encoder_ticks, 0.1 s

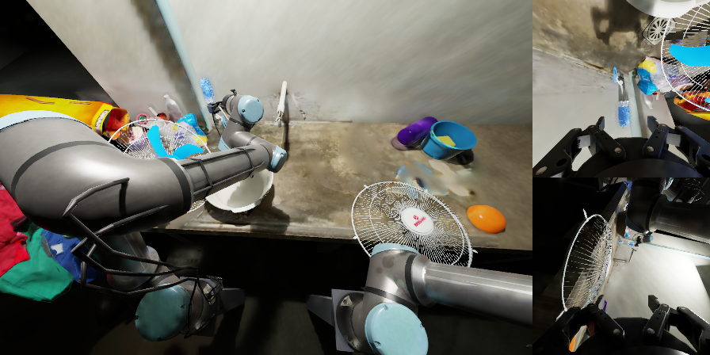R joints -22 -55 97 -42 -55 -102, 149 -673 168, 84 55 0, -11 17 98, 88. L joints 60 -68 105 -163 -34 -44, 731 258 274, 70 55 -45, -59 81 7, 87. Camera 71 -1 772, 51 8 -86, 7 -100 -5
1799,1418,3152,1575,1422,888,88,2727,1271,3246,188,1662,1550,87

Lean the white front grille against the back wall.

1735,1670,3124,1610,1373,837,88,2727,1271,3246,188,1662,1550,87
